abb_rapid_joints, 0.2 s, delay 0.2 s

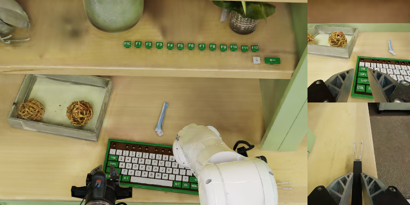R joints -162 97 93 -72 -114 -37 -48, 473 -326 32, -1 -67 -74, -100 1 0, 14. L joints 89 -65 -52 -126 -47 38 59, 484 89 101, 88 -1 -47, -2 -100 0, 22. Camera 9 -17 1196, 53 -1 -85, 0 -100 2
T_ROB_R: MoveAbsJ [-161.8,96.5,93.2,-71.8,-113.6,-37.4,-47.9], vmax, fine, tool0;
T_ROB_R: g_MoveTo 14.5;
T_ROB_L: MoveAbsJ [88.8,-65.2,-52.4,-126.4,-47.1,38.2,58.5], vmax, fine, tool0;
T_ROB_L: g_MoveTo 22.1;

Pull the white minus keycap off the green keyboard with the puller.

T_ROB_R: MoveAbsJ [-148.7,89.2,96.5,-77.8,-112.1,-27.6,-48.9], vmax, fine, tool0;
T_ROB_R: g_MoveTo 0.0;
T_ROB_L: g_MoveTo 21.9;
